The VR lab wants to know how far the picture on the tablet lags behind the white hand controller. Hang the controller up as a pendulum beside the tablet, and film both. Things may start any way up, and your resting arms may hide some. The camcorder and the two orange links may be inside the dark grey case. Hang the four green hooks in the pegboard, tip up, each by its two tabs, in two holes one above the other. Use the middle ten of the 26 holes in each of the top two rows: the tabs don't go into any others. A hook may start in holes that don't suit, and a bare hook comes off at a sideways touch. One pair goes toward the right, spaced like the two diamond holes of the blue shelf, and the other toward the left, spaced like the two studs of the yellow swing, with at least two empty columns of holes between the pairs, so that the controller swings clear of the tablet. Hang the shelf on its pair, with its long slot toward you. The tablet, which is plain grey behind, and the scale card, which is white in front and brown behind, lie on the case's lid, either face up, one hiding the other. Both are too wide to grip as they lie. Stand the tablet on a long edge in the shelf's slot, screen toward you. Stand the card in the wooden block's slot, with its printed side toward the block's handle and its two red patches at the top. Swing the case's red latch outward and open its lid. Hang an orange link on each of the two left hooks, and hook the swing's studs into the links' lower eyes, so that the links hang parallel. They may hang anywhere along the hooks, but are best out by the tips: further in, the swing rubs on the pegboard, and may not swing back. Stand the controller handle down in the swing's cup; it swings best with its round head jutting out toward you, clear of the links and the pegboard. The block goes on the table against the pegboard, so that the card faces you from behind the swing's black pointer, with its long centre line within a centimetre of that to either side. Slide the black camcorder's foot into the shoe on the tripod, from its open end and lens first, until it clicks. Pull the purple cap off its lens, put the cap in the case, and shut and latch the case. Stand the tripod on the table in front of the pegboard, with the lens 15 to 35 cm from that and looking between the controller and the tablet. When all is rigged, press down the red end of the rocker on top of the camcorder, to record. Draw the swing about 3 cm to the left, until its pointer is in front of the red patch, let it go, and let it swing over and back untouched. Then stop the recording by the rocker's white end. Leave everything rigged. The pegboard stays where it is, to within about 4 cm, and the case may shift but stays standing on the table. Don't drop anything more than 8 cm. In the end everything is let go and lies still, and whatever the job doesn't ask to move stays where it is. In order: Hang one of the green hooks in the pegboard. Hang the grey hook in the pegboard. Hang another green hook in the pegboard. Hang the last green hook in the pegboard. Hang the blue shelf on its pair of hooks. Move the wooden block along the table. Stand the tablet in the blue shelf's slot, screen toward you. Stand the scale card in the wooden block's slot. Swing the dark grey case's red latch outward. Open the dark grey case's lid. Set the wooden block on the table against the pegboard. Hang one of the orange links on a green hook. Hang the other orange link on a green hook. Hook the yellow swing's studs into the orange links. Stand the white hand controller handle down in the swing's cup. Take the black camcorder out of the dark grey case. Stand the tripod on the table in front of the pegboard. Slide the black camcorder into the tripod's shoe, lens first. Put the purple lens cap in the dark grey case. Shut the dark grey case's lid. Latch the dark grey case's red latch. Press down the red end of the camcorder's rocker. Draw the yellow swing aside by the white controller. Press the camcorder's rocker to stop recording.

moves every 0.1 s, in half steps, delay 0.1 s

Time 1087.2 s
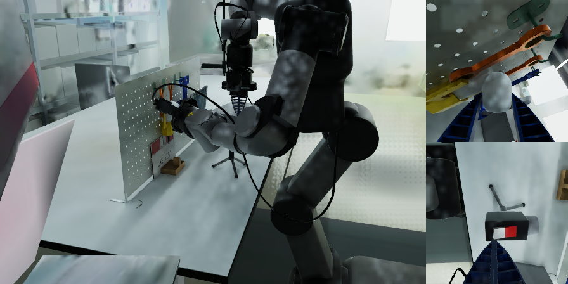C518 R523581568500600499404500529000e531485626 L466574571464501593543411518039e528558453

L502500502500500500495
L502500502500500500495
L500500502500500500495
L500500502502500498508
hold
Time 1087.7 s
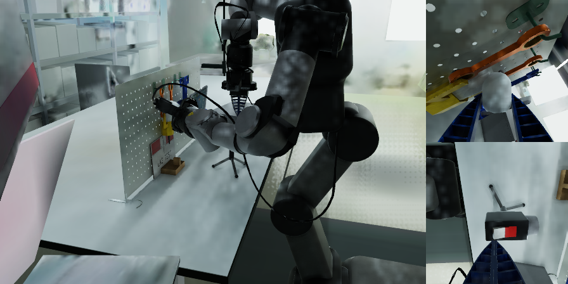C518 R523581568500600499404500529000e531485626 L466574571464501593543412518039e528558453

hold
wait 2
L497498492
L496498482
L492498479
L494498481
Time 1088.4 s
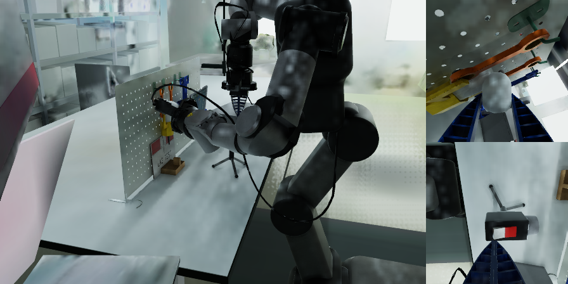C518 R523581568500600499404500529000e531485626 L465574569464501593542411517039e529557452

L494496481
L492496479
L492494479
L494492481
L497496488
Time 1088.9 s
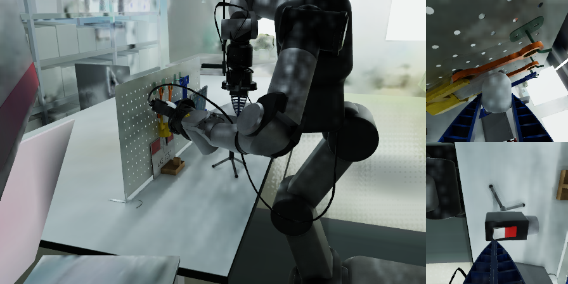C518 R523581568500600499404500529000e531485626 L464573564464501593542411517039e529555449

L500498496
hold
hold
hold
L498498498498500502539
L500498498500500502539
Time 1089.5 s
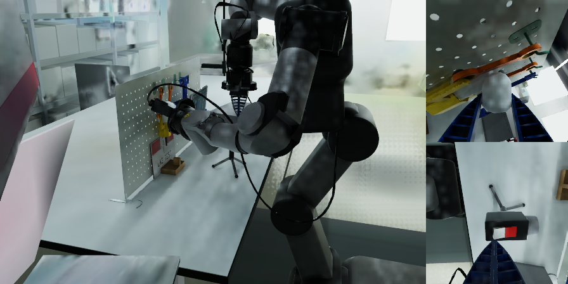C518 R523581568500600499404500529000e531485626 L464573563464501593543411517052e529555448

L500500498500500500525
L502500498500500500506
L507500469
L514500438
L514504424
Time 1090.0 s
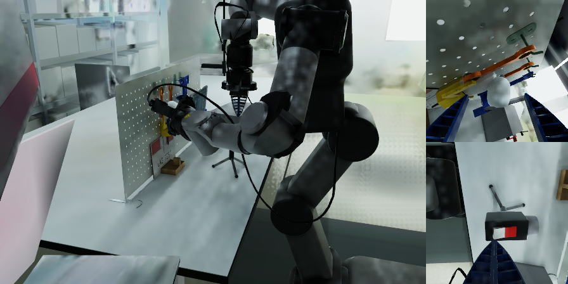C518 R523581568500600499404500529000e531485626 L466572555464501593543411517077e533553443

L514502426
L514502426
L514502426
L509502455
L503502486
